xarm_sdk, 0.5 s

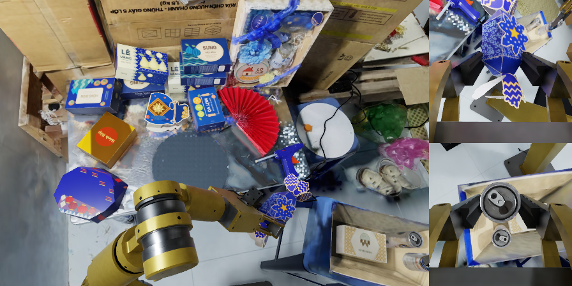R 230 -517 94, -40 22 -89, 46 89 1, 51. L 406 -13 203, -4 -65 -76, -70 -52 49, 55. Camera 353 207 850, 36 -15 -92, -11 -99 12
right.set_servo_cartesian([230.1, -517.0, 94.4, 179.7, -27.3, 152.7])
right.set_gripper_position(472)
left.set_servo_cartesian([405.6, -13.4, 202.5, 147.3, -25.6, -37.8])
left.set_gripper_position(512)

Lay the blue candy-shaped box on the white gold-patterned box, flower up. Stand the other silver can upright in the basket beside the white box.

right.set_servo_cartesian([226.2, -523.6, 49.8, 180.1, -28.1, 152.0])
right.set_gripper_position(400)
left.set_servo_cartesian([388.2, -56.6, 205.8, 146.7, -24.9, -48.5])
left.set_gripper_position(446)
